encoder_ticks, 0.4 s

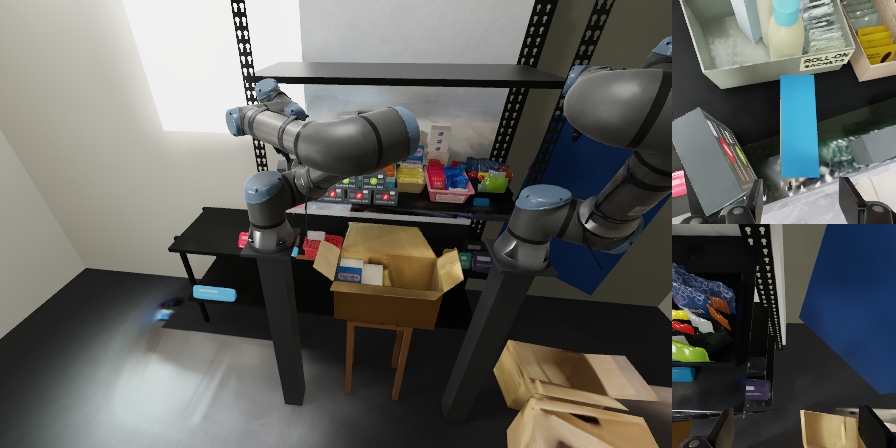R joints -119 -52 -130 -64 104 -26, 255 -617 294, 46 3 -89, 1 -100 -2, 88. L joints -45 -35 -147 -75 69 61, 301 371 173, 39 -13 -91, -32 -95 0, 57. Camera -798 95 629, 83 9 -56, 10 -99 0
697,1452,569,1322,3234,1747,88,1533,1644,370,1190,2830,2741,57

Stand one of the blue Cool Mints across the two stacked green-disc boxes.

695,1443,574,1324,3229,1753,88,1524,1629,354,1226,2820,2732,57
